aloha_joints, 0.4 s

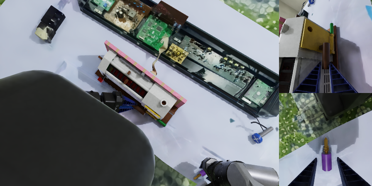R joints -36 -70 83 -87 97 -41 -41, 162 -361 27, -27 13 -95, 41 91 0, 45. L joints 2 33 -50 -88 -41 -8 95, 231 8 68, 45 -75 -49, -71 3 -70, 20. Camera 145 -71 989, 15 10 -98, 54 -84 0
[0.041, 0.574, -0.876, -1.544, -0.717, -0.132, 1.664, 0.19, -0.635, -1.215, 1.445, -1.511, 1.693, -0.724, -0.708, 0.44]

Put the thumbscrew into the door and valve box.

[0.041, 0.574, -0.876, -1.544, -0.717, -0.132, 1.664, 0.18, -0.625, -1.188, 1.449, -1.478, 1.696, -0.712, -0.718, 0.45]
